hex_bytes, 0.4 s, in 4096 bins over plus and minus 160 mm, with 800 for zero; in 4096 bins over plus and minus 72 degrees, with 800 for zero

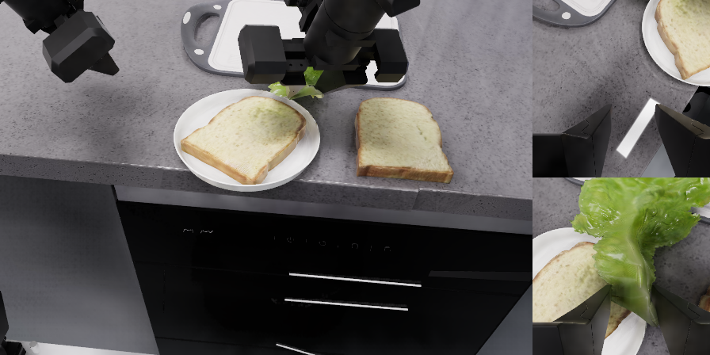R 58 357 495, -22 91 35, 96 14 25, 32. L -177 316 488, 41 88 25, 51 1 -86, 35. Camera 420, 2 72 69, 100 -3 0

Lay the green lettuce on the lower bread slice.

6285D075170E85B7F8A4E80080080080080080097E
